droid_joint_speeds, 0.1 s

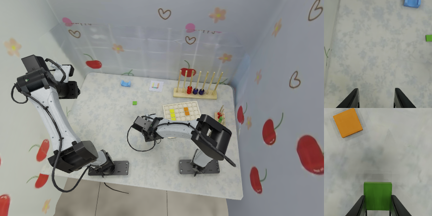R joints 62 87 47 -37 15 48, 169 0 46, 33 6 -94, 22 -98 1, 24. L joints 30 78 101 -85 14 26, 260 331 325, 51 1 -86, 1 -100 -1, 34. Camera -168 -46 914, 50 0 -87, -1 -100 -1

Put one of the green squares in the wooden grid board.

[-0.36, -0.25, -0.01, -0.29, -0.09, -0.31, 0.82, 0.00, 0.00, 0.00, 0.00, 0.00, 0.00, 0.67]
